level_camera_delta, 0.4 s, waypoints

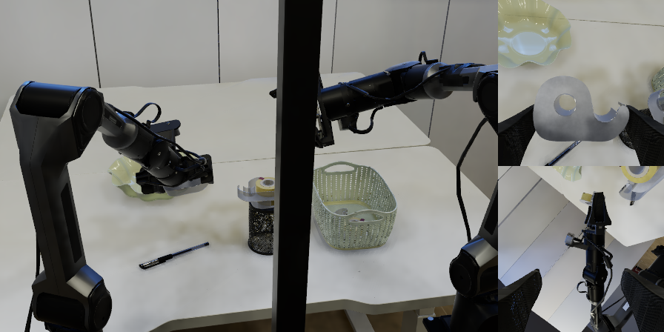R 61 436 1018, -93 34 11, 14 65 -75, 85. L -125 598 1072, 23 69 68, 97 -25 -8, 93. Camera 737, 0 47 89, 100 0 0

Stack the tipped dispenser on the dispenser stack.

R485496492486498504499 L565402459529520442489
